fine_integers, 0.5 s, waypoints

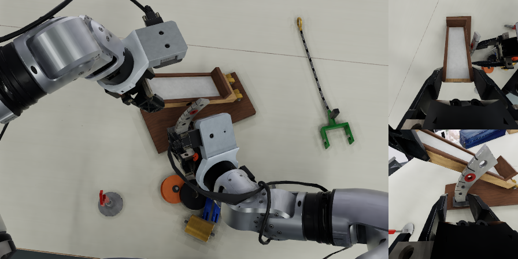R 290 24 55, 71 56 -43, 50 -83 -26, 37. L 319 72 128, 18 -31 -93, -87 -50 0, 52. Camera 59 -22 681, 35 4 -94, 12 -99 0
28981,2369,5517,-22617,-4393,-12937,3727,31874,7158,12777,25354,-14617,4667,5193

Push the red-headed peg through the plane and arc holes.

21817,-7309,5855,-23688,-3818,-13650,3264,31854,7154,12750,25438,-14506,4726,4218
